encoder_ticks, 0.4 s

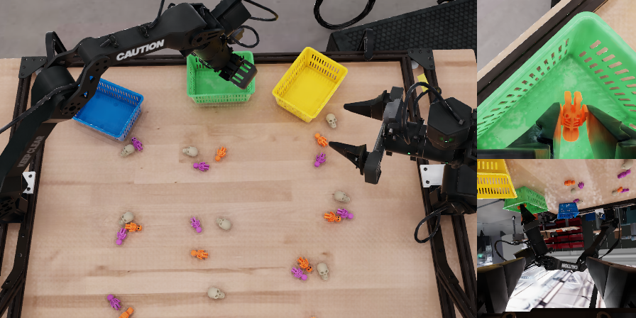R joints -16 27 21 -12 6 8, 91 -214 218, 37 88 -30, -90 41 10, 80. L joints 34 141 123 -51 0 -15, 315 -5 55, 19 -29 -94, -66 -74 9, 13. Camera -271 -28 1006, 36 0 -93, -2 -100 -1
1863,2354,2286,1911,2118,2143,80,2440,3657,3443,1473,2047,1879,13

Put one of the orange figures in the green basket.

1913,2609,2502,1785,2106,2234,80,2440,3657,3443,1473,2048,1879,0
